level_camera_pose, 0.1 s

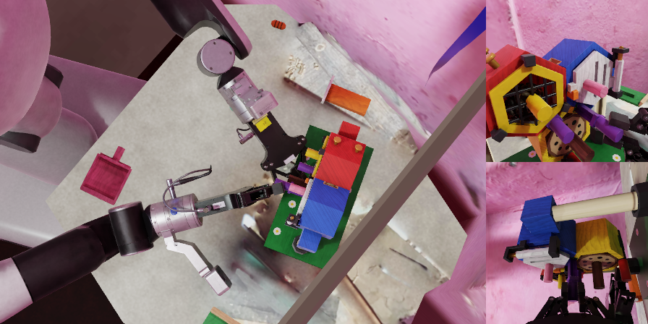R 55 1221 173, 96 -16 24, 10 97 24, 13. L 102 1287 201, 58 25 -77, -80 2 -60, 0. Camera 1343, 0 98 18, 100 0 0
R514805293596484524510597524013 L526822300558525423420502440000

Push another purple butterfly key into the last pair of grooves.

R515805293596485523510597524000
